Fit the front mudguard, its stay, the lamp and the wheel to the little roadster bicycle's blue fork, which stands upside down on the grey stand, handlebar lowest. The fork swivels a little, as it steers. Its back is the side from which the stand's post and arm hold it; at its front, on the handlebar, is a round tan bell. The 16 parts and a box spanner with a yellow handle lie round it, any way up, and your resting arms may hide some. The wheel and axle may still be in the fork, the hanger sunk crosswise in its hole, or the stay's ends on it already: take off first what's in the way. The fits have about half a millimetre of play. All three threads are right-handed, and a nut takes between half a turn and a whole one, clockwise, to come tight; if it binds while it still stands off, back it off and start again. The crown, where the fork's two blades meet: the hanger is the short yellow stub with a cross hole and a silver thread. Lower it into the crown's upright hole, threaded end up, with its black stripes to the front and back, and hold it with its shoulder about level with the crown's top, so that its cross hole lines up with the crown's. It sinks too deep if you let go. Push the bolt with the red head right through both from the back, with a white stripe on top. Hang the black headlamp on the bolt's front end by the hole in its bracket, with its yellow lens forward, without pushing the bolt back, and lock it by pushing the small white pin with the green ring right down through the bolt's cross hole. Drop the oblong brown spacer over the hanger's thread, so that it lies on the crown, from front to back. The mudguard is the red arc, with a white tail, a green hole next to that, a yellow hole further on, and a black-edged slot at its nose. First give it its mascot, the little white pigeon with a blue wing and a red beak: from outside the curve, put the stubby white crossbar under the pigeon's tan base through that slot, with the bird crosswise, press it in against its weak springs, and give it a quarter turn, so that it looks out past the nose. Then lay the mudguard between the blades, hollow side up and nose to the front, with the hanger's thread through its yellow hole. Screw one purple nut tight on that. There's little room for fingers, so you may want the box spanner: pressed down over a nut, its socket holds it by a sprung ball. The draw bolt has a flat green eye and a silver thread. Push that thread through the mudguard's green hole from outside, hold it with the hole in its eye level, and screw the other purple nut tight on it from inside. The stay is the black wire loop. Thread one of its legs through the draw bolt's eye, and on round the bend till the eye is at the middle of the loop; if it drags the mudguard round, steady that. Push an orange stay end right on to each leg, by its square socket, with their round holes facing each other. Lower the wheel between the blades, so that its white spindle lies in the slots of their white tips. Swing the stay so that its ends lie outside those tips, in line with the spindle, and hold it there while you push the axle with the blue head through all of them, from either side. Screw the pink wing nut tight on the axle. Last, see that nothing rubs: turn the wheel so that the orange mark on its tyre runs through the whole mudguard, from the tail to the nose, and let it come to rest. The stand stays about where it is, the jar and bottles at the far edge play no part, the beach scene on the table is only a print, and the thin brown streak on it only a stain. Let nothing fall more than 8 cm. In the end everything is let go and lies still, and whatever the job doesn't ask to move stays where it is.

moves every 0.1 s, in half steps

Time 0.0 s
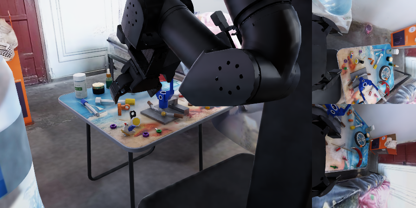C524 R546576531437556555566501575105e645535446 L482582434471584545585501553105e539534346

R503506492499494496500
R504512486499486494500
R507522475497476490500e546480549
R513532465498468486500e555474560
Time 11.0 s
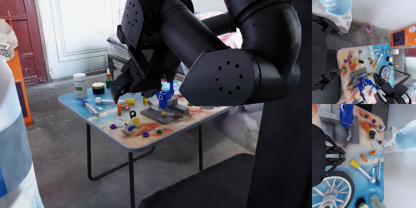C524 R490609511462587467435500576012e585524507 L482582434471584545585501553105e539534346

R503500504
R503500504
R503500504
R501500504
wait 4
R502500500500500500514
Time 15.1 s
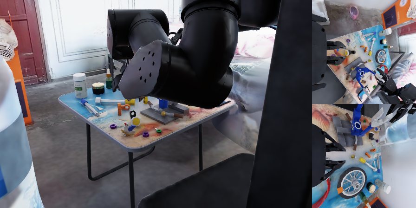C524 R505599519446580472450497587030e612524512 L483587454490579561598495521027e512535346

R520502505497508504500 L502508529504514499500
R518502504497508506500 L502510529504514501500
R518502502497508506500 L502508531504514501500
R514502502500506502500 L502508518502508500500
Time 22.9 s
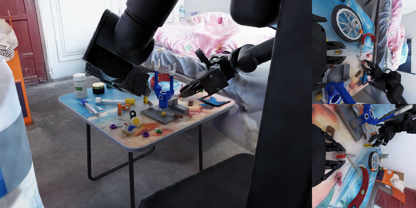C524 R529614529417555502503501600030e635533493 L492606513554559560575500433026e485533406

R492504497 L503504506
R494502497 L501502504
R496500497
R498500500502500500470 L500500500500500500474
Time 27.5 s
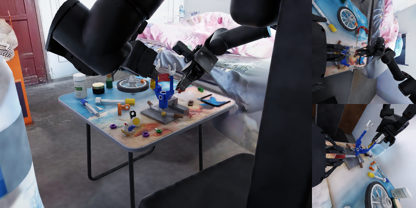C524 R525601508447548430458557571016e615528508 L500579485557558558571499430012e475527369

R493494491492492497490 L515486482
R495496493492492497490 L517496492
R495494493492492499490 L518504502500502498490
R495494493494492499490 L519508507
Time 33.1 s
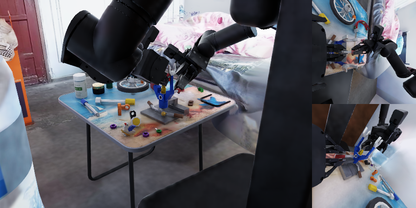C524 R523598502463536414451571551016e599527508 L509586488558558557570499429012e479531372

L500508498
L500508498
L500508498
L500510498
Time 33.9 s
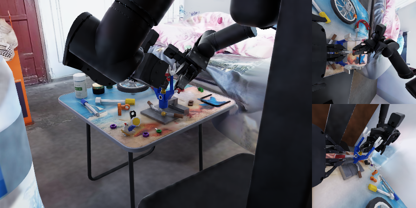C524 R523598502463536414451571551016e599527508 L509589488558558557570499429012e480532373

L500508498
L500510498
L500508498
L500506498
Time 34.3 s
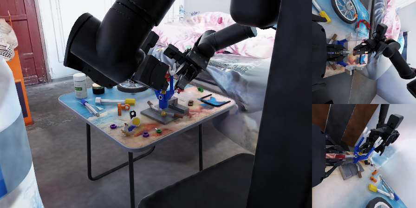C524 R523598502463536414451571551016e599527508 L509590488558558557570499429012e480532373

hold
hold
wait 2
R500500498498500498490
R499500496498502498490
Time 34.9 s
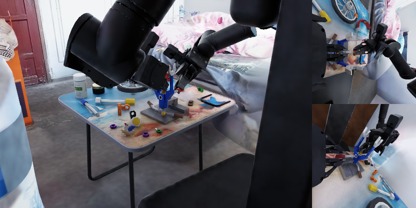C524 R523598502463536414452571551016e599527508 L509590488558558557570499429012e480532373

R499500496
R499500496
hold
R500502498
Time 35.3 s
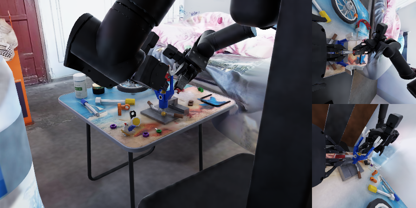C524 R523598501463536414452571551016e599527508 L509590488558558557570499429012e480532373

R498502498
R498502498
R497500496
R497500496
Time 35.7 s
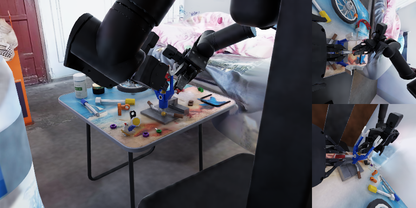C524 R522598500463536414452571551016e599527508 L509590488558558557570499429012e480532373

R495500495
R495502495
R497502496
R496502497
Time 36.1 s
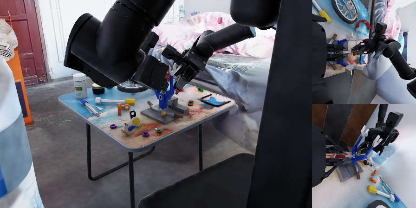C524 R521598500463536414452571551016e598528508 L509590488558558557570499429012e480532373

R497500496
R497500496
hold
hold
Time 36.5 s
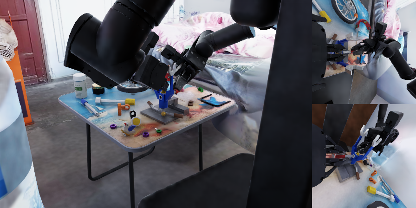C524 R521598499463536414452571551016e598528507 L509590488558558557570499429012e480532373

hold
hold
L500500500500500502514
L500500500500500502505
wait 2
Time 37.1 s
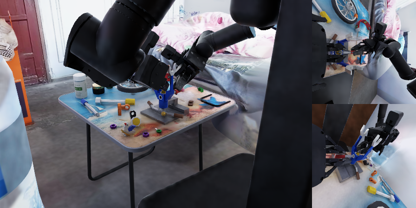C524 R521598499463536414452572551016e598528507 L509590488558558557570500429016e480532373

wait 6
R498500498
R495500495
R495500495
R493500493
R491500493
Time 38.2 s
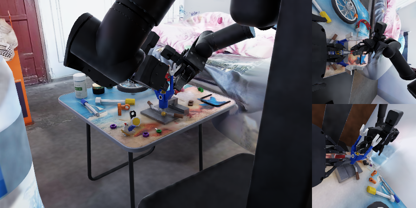C524 R520598498462536414452572551016e598528507 L509590488558558557570500429015e480532373

R491500491
R491500491
R491500491
R491500491
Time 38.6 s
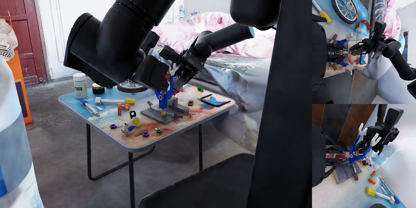C524 R519598497462536414452572551016e597528507 L509590488558558557570500429015e480532373

R491500491
R491500491
R489500490
R489500490
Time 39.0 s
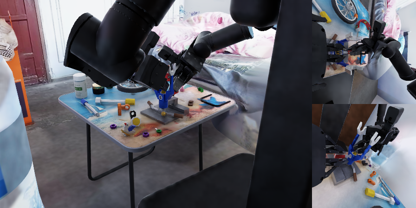C524 R517598495462536414452572551016e597528506 L509590488558558557570500429015e480532373

R487500488
R491500491
R489500490
R487500488
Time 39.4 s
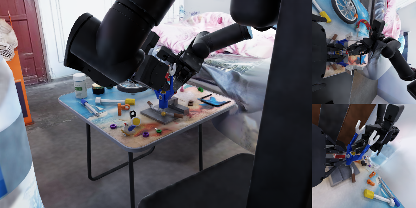C524 R516598494462536414452572551016e596529506 L509590488558558557570500429015e480532373

R489500490
R491500491
R489500490
R489500490
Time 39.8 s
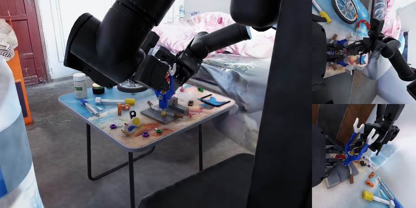C524 R514598492462536414452572551016e595529505 L509590488558558557570500429015e480532373

R489500490
R489500490
R491500493
R495500495
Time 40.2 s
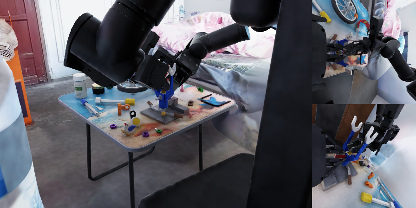C524 R512598491462535414452572551016e594529504 L509590488558558557570500429015e480532373

hold
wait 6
L493492493
L486484484
L478486481500496500531
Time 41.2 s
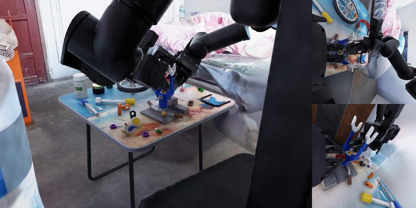C524 R512598491462536414452572551016e594529504 L508589485558558557570499429020e479531371

L476488481500490500531
L474490482498488500522
L478488485498492500507
L477498489498484502500
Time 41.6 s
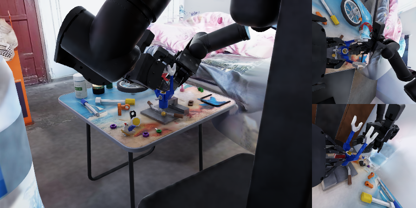C524 R512598491462536414452572551016e594529504 L505588481554560559575497434046e479529366

L475508489497476504500
L482512485496478501500
L480510485496478501500
L478510487496476503500
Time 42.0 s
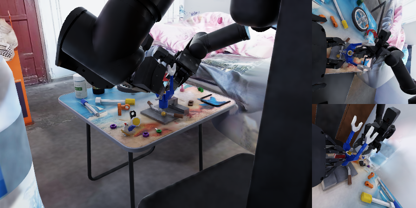C524 R512598491462536414452572551016e594529504 L501592478543563565585496447046e481529361

L480510485496476503500
L480510487496476501500
L478512485496476501500
L480510487496478501500
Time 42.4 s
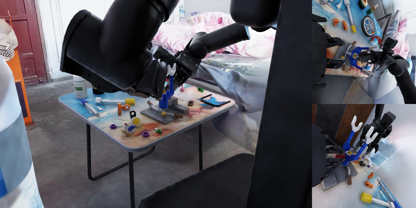C524 R512598491462536414452572551016e594529504 L498595475532566568592495462046e484529356

L482510487496478501500
L478510487496474503500
L480510485496476503500
L480508487496478501500
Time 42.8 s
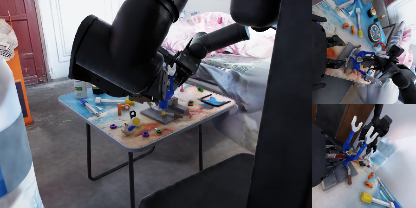C524 R512598491462536414452572551016e594529504 L496599471520569569597495477046e489530353

L478510487496476501500
L478510487496476501500e534512486
L480512485496476501500
L476510485496476503500
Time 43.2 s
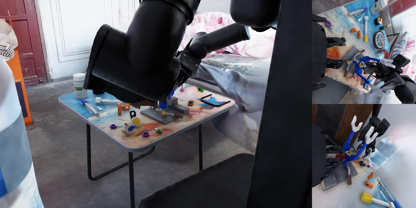C524 R512598491462536414452572551016e594529504 L493602468508572569600495493046e495532351

L476510485496478503500
L483504494498486502500
L485504494498486502500
L481504491498484502500
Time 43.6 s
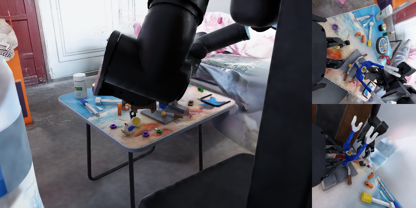C524 R512598491462536414452572551016e594529504 L491604466500574567600496504046e499534350

L483506490498484502500
L479506491498484502500
L483504494498488502500
L483504492498488502500
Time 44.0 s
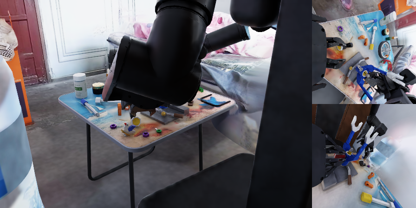C524 R512598491462536414452572551016e594529504 L489606464494575565599496513046e503535350

L485504492498488502500
L485504494498490502500
L484502496500490502500
L485502494500490502500
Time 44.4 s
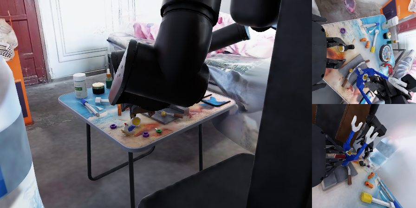C524 R512598491462536414452572551016e594529504 L488607463490576564598497520046e505536350

L487502492498490502500
L485502494498492502500
L484500496500492502500
L484500496500492502500
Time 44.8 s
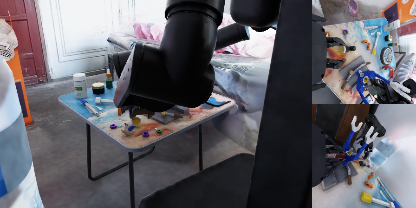C524 R512598491462536414452572551016e594529504 L487608462487577562597497524046e507536350

L487502494500492502500
L485504494498492502500
L485504494498492502500
L485502494498492502500
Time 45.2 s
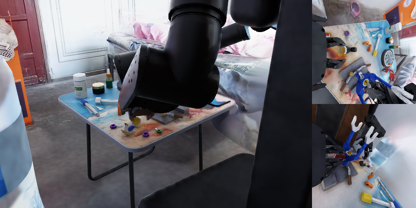C524 R512598491462536414452572551016e594529504 L486609461484578561596498528046e509537350

L485502494498492502500
L485504494500492502500
L487502494500492502500
L489502494
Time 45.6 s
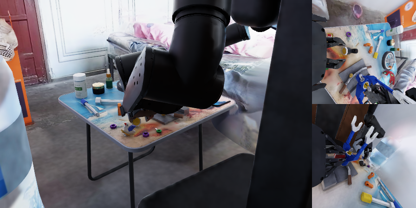C524 R512598491462536414452572551016e594529504 L485610460481578560595498532046e511537350

L488498498
L488496498
L488496498
L488496500
L490496501
L490496501
L490496501
L490496501
L488496500
L490496501
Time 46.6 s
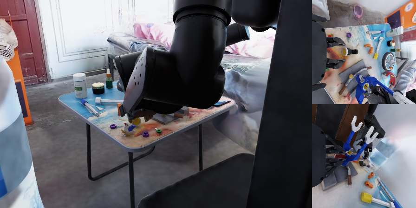C524 R512598491462536414452572551016e594529504 L485610460481578559594498533046e511537350

L494498501
L496498501
L496498501
L496498501
L496498501
L496498499
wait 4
L499506504
L499510508
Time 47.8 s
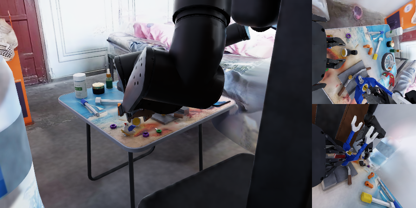C524 R512598491462536414452572551016e594529504 L484610460480578559594499533046e511537351

L499512510
L499512510
L499512508
L499510506
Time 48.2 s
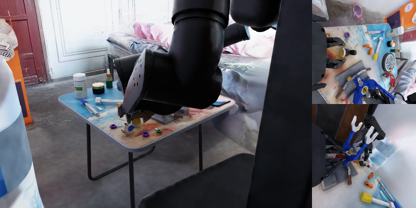C524 R512598491462536414452572551016e594529504 L483612462480578559594499533046e511538353

L499508506
L499508506
L499508506
L499508506
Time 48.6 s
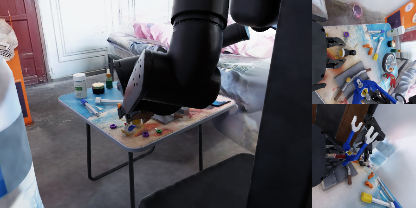C524 R512598491462536414452572551016e594529504 L483613463480578559594499533046e511539354

L501508506
L501508506
L501508504
L499508506
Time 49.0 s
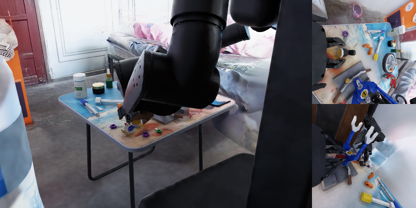C524 R512598491462536414452572551016e594529504 L483614464480578559594499533046e510539355

L499506504
L499506504
L499506504
L501508506
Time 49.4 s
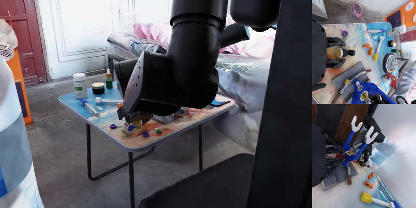C524 R512598491462536414452572551016e594529504 L482615464480578559594499533046e510540356

L501508506
L502506502
hold
L502502500500500500460
